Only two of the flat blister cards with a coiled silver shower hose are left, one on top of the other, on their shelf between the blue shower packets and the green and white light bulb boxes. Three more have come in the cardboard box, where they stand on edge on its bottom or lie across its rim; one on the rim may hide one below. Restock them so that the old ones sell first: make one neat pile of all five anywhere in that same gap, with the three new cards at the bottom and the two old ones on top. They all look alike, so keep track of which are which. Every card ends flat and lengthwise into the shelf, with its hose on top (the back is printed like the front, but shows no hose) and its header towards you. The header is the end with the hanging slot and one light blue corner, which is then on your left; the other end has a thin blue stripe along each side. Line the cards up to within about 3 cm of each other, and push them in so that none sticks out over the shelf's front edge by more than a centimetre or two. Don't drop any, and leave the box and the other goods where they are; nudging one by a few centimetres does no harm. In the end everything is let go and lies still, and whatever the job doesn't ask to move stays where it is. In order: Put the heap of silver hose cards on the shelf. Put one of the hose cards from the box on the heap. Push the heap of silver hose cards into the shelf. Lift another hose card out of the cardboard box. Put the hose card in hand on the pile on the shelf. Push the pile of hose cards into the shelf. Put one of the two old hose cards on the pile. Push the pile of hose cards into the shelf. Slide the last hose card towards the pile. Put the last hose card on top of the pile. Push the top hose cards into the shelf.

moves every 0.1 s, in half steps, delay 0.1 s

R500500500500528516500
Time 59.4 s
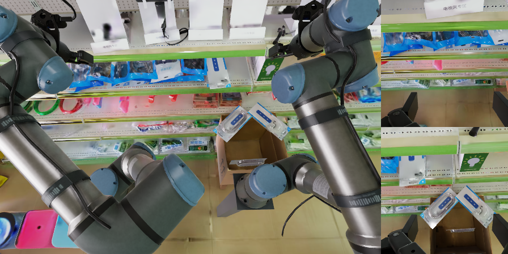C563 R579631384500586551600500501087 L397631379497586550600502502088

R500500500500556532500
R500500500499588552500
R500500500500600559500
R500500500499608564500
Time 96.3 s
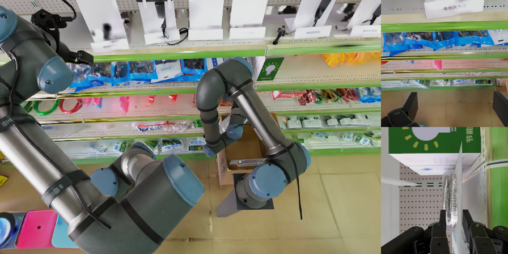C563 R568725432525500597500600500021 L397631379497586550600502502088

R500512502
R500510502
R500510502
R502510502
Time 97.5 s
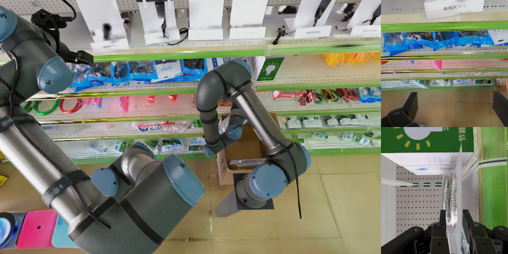C563 R568729433525500597500600500021 L397631379497586550600502502088

R502508500
R502508500
R500506502
R500506500
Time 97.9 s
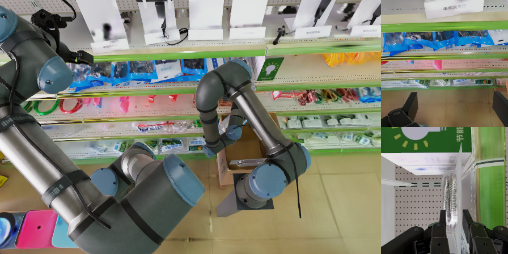C563 R568730433525500597500600500021 L397631379497586550600502502088

hold
hold
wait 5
R500512500
R500524500
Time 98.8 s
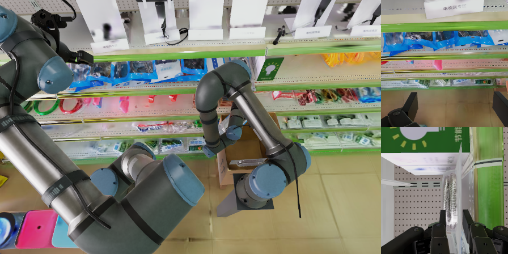C563 R568730433525500597500600500021 L397631379497586550600502502088

R500532500
R500528500
R500518500500500500524
R500508500500500500524
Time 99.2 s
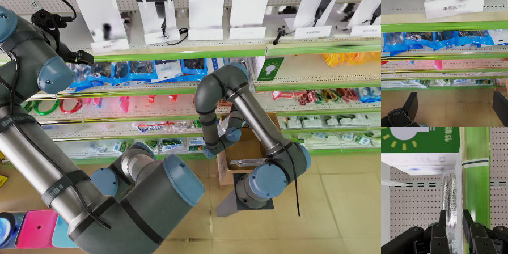C563 R568735433525500597500600500022 L397631379497586550600502502088

R500502500500500500524
R500500500500500500516
hold
hold
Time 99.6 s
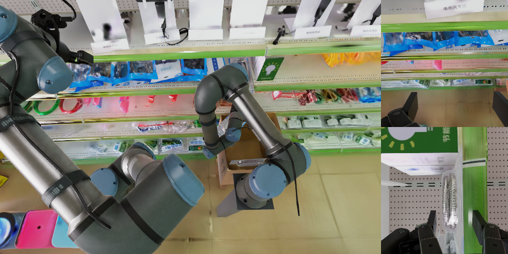C563 R568736433525500597500600500046 L397631379497586550600502502088

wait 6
R497500490
R495500477
R492500469
R492500469
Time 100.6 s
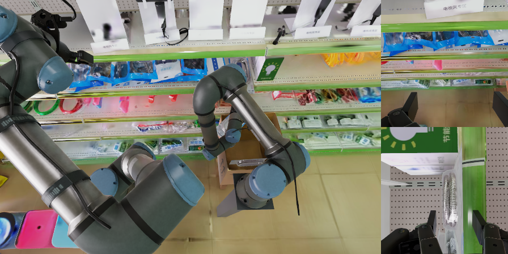C563 R568736431525500597500600500046 L397631379497586550600502502088

R492500469
R494502467
R497502477
R495502479
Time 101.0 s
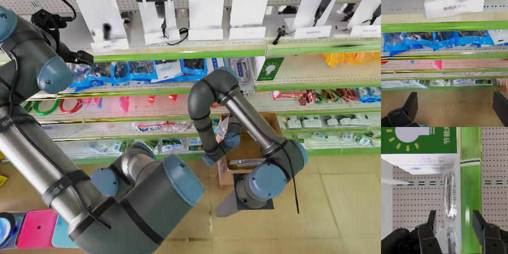C563 R566736425525500597500600500046 L397631379497586550600502502088

R495500477
R492502469
R494502467
R492502467
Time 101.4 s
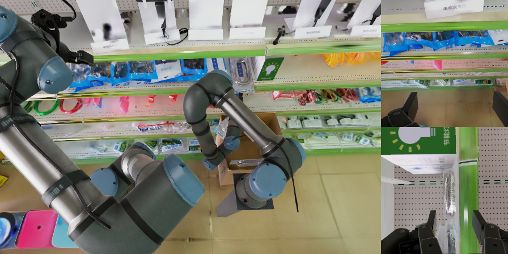C563 R565736420525500597500600500046 L397631379497586550600502502088

R492500469
R493500475
R492512487496500499509
R489522494492500501509
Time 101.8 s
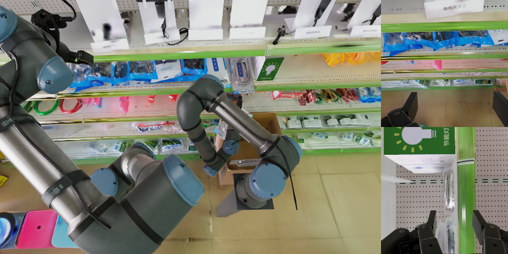C563 R564736416525500597500600500046 L397631379497586550600502502088

R486530498490502501509
R484530496492502501500
R486530498492502501500
R484530498492502501500
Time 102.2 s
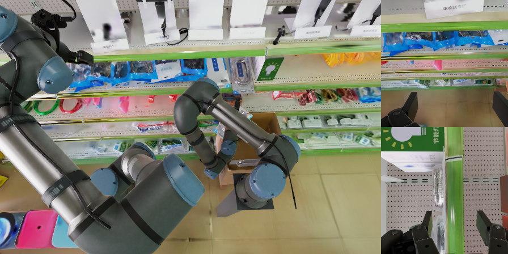C563 R561740415526505597500600495055 L397631379497586550600502502088

R488526498492502501500
R488526502492502501500
R489528507492502501500
R487530508492502501500
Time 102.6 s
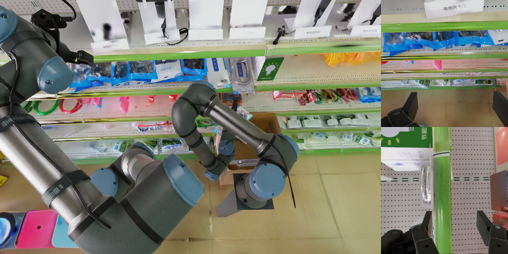C563 R558746415527511596499599489055 L397631379497586550600502502088

R487530508494504501500
R487528508494504501500
R487528508494504501500
R487528508492502501500
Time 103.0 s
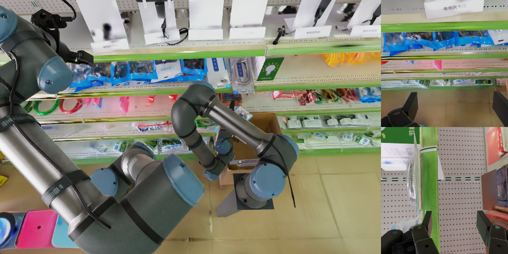C563 R556751416529515595498599485055 L397631379497586550600502502088

R487526508494502501500
R485526508494502503500
R485526508496504503500
R485528508494504503500
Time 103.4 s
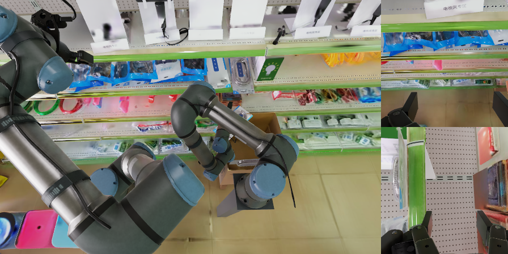C563 R554756418530520593497598480055 L397631379497586550600502502088

R485526508496504501500
R485526508494502501500
R483526508494502501500
R485528508494504501500
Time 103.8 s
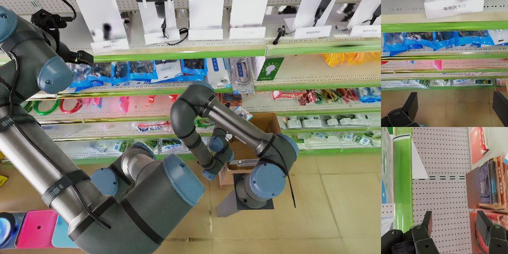C563 R551760419532523592496597477055 L397631379497586550600502502088

R485524508496504501500
R485524506496504501500
R483524506496504503500
R483526508496504503500
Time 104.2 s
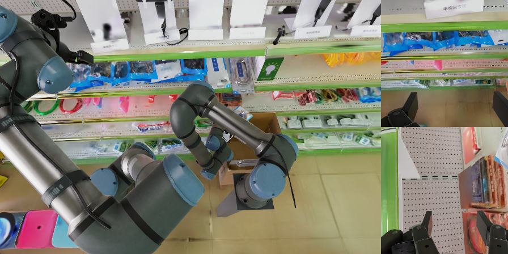C563 R548766420534527590495596473055 L397631379497586550600502502088

R483526508496504503500
R483526508496504501500
R481526506496504501500
R481526508496504501500
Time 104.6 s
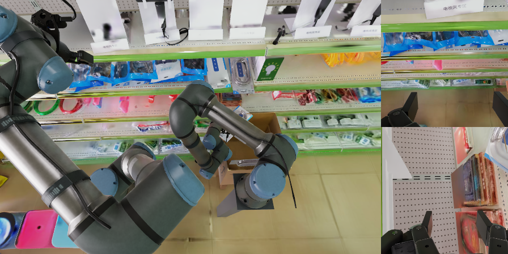C563 R545771421536530588493595470055 L397631379497586550600502502088

R483524506496504503500
R483524506496506503500
R481524504496506503500
R479524503496506501500
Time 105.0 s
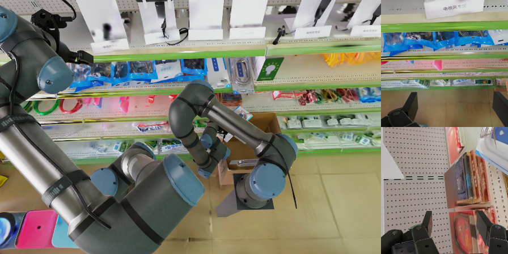C563 R543776422538533586491594467055 L397631379497586550600502502088

R481524504496506501500
R481526506496506501500
R481526506496506503500
R479526505496506503500
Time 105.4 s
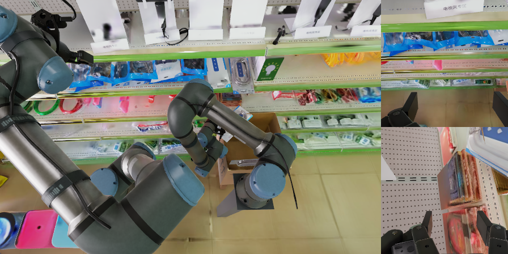C563 R540780423541536584490593465055 L397631379497586550600502502088

R481522504496506501500
R482522502496508501500
R482524500498508502500
R478526497498510502500
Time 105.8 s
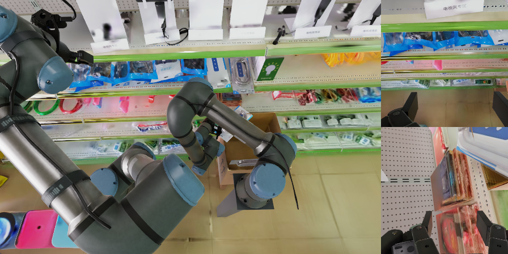C563 R536785423545539580487592463055 L397631379497586550600502502088

R478526497498510502500
R478524497496510501500
R480524499496510501500
R480524499496510501500
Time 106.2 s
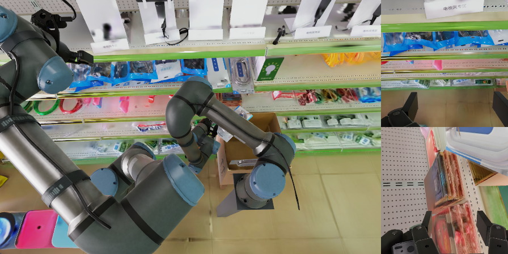C563 R533790422550541576485591461055 L397631379497586550600502502088

R484518500498508502500
R483518494500510502500
R483518488500514500500
R480522485500516498500
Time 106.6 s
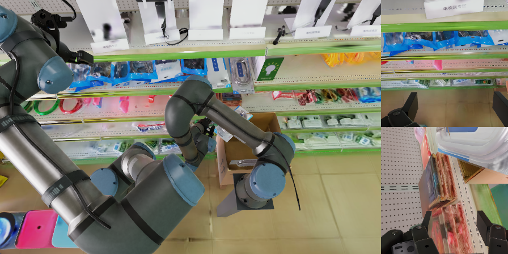C563 R530794421555542572482590461055 L397631379497586550600502502088

R480520485498516498500
R480522485498516498500
R485514490500512500500
R490510485502512498500
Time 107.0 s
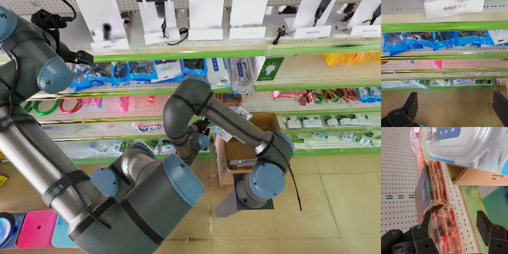C563 R527798419562542567480590462055 L397631379497586550600502502088

R491506477503516496500
R488508470505520495500
R488508472505520495500
R492506483503512496500
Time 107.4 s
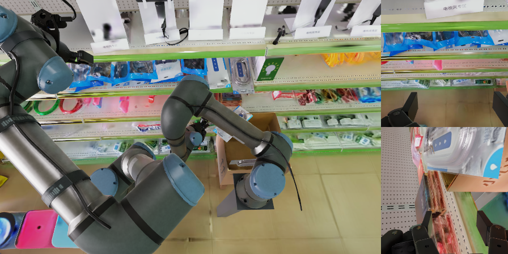C563 R526800414570538560479592466055 L397631379497586550600502502088

R494502481503512494500
R497498475505512493500
R494496467509518491500
R496498467507516491500
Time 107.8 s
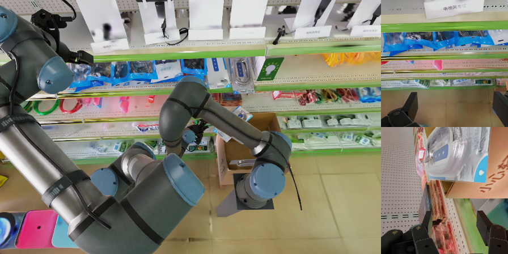C563 R525800410577533555480593470055 L397631379497586550600502502088

R496496467510516489500
R498492467510514489500
R498490469512516489500
R498492473510514489500
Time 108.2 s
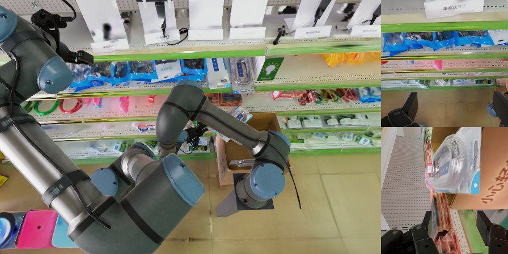C563 R524799405583526549484596477055 L397631379497586550600502502088

R496496481507510493500
R496496483507508493500
R496494483507508493500
R496494481509508493500
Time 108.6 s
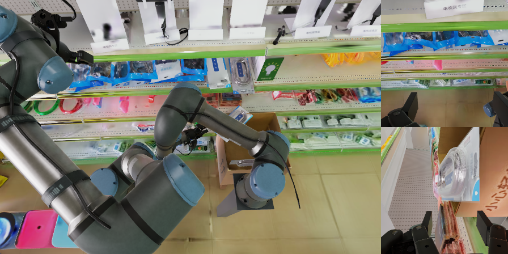C563 R523797400588518544488598483055 L397631379497586550600502502088

R498494482509506493500
R498494484507506495500
R496496485507506495500
R498496488505506495500
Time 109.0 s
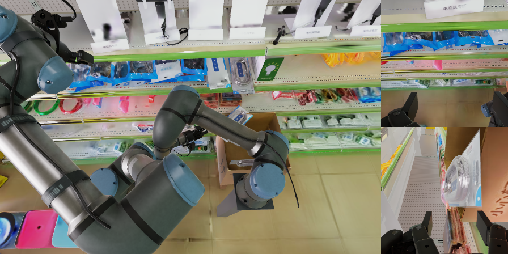C563 R523796397591512541492599489055 L397631379497586550600502502088

R497498492504504497500
R499498492504504497500
R497498492504504497500
R497498492504504497500
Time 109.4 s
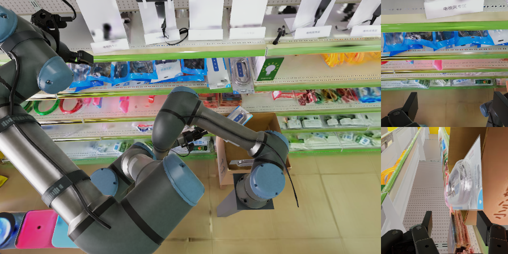C563 R522795396592509539494599492055 L397631379497586550600502502088

R497498492504504497500
R499498492
R499500494503502496500
R499500494502502498500
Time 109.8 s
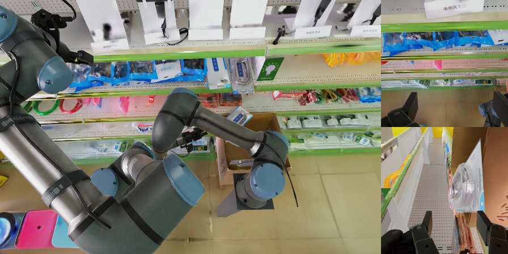C563 R522794394593506537496600495055 L397631379497586550600502502088

R497500494504502499500
R499498494504502499500
R499498496
R499500496502504498500
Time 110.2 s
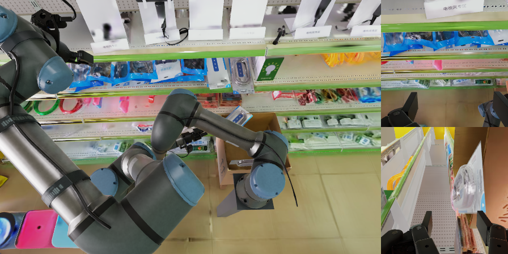C563 R522794393593504536497600497055 L397631379497586550600502502088

R499500494
R499500494503504496500
R501498494
R499500494504502497500
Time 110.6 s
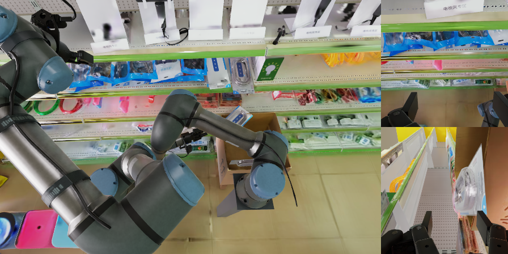C563 R521793392594502534499600498055 L397631379497586550600502502088

R499498494
R499500496
hold
hold
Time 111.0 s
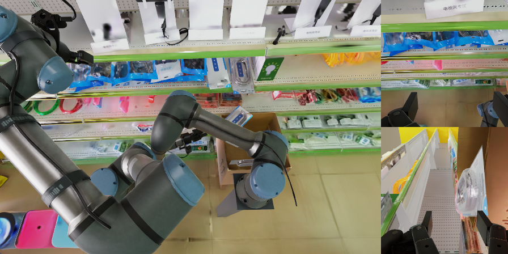C563 R521793391594500534500600500055 L397631379497586550600502502088

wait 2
R508510501
R514518502
R520526503500502498500
R522526503
R522526503
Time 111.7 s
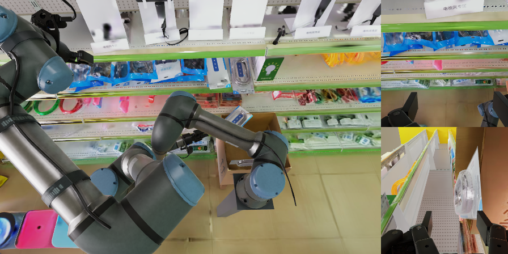C563 R523796391594500533500600500055 L397631379497586550600502502088

R522526503
R522526501
R514518502
R518512504502498500500
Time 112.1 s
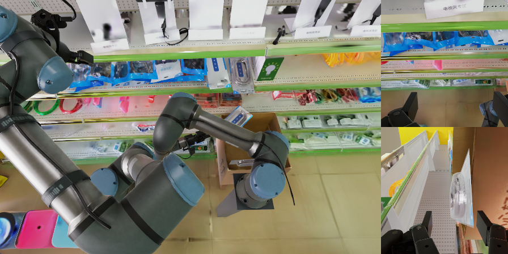C563 R527801392594500533501600500055 L397631379497586550600502502088

R523510507
R531514508
R529514508
R531514508
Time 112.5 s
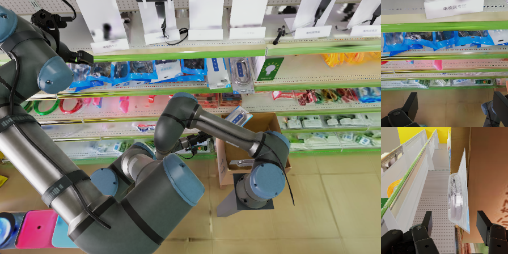C563 R531803393594500534500600501055 L397631379497586550600502502088

R526512505
R527508508
R527504510
R533500512
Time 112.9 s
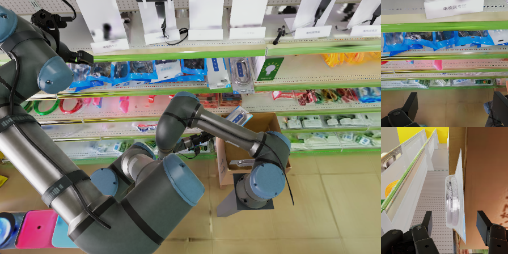C563 R535805394594500534500600501055 L397631379497586550600502502088

R533500512
R533500510
R521500509
R509500505500500500460
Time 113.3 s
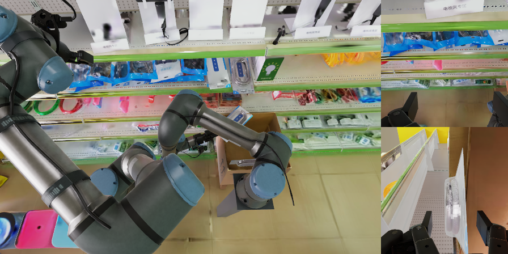C563 R542805396594499534501600500055 L397631379497586550600502502088

R501498504500500500460
R500498502500500500460
R500498502500500500462
R500500500500500500476
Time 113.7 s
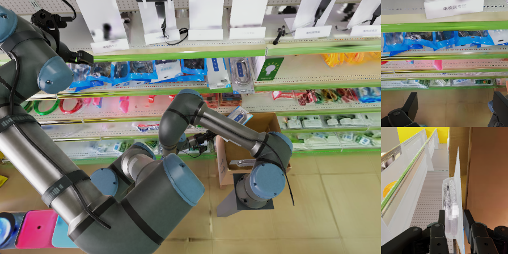C563 R542805396594499534501600500023 L397631379497586550600502502088

R500500500500500500476
R500500500500500500477
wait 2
R500500502
R500500500
R500488498
R501476496
R501466494
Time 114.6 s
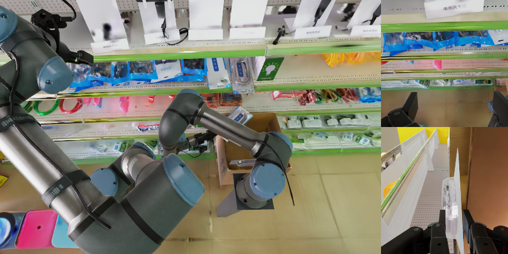C563 R542805396594499534501600500023 L397631379497586550600502502088

R499466494
R501466494
R499466496498498500490
R501466494
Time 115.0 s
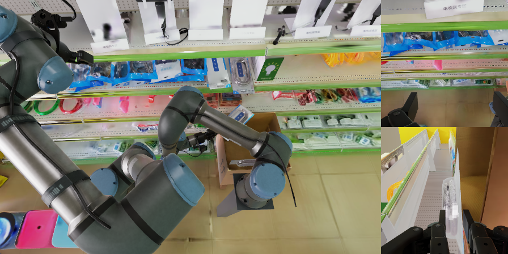C563 R543798395594499534501600500023 L397631379497586550600502502088

R499474496
R503478492498498502490
R506478487496496503490
R510472483496494503490
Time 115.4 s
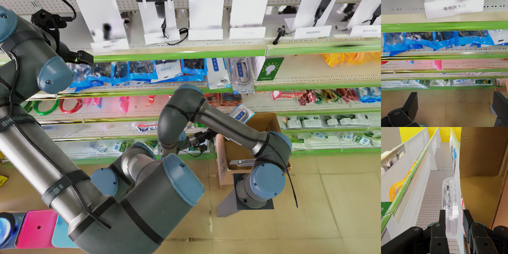C563 R543794394594500535501600499023 L397631379497586550600502502088

R508472483496494503490
R508474485496494501490
R508474485494496501490
R508474485494496501490
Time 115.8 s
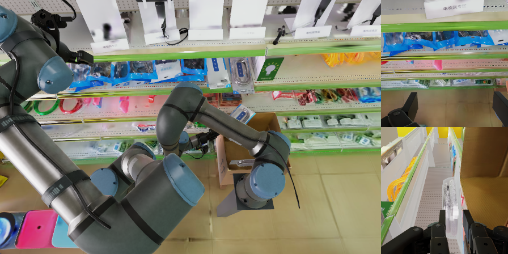C563 R545789390592502538500600495023 L397631379497586550600502502088

R508474483494494503490
R512476483492492503490
R516478486490490503490
R518478488488488502490
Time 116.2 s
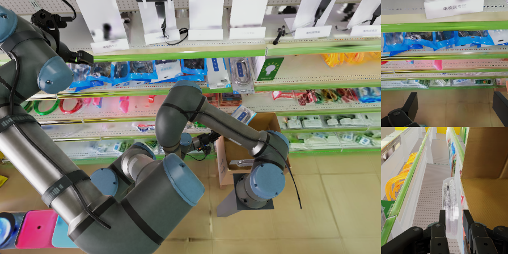C563 R548785387591505542498600490023 L397631379497586550600502502088

R516478488488488502490
R516476488487488504490
R511484491492492503490
R513484496488488502490
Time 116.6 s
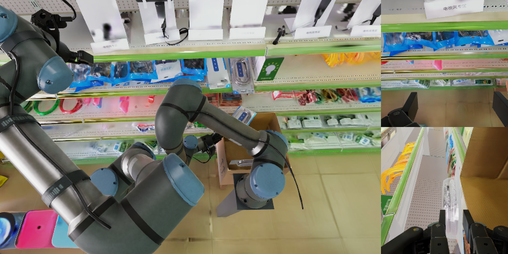C563 R551781385587511547498598482023 L397631379497586550600502502088

R516482498482482502490
R518478498479478503490
R513480506477474503490
R509480511475470503490
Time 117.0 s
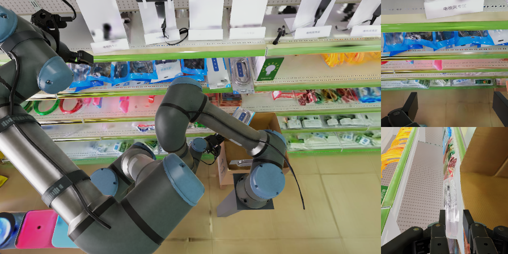C563 R554778384581518555499596472023 L397631379497586550600502502088

R502476516472466500490
R495474520474466501490
R494482515484478500490
R490482513486480500490
